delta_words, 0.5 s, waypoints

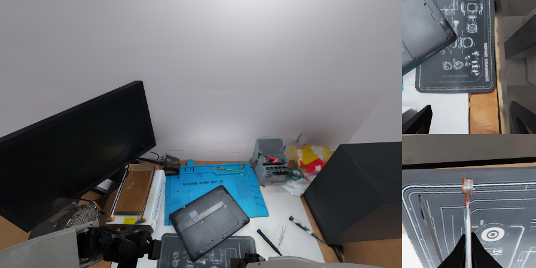R 162 853 154, 2 99 16, -100 1 5, 6. L -145 708 154, 50 87 0, -1 0 -100, 81. Base. Camera 875, 1 71 71, 100 -2 0

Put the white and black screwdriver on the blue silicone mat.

R left 2 away 2 tipaway 0 open 17 L right 0 tipaway 0 open 1 B500500500
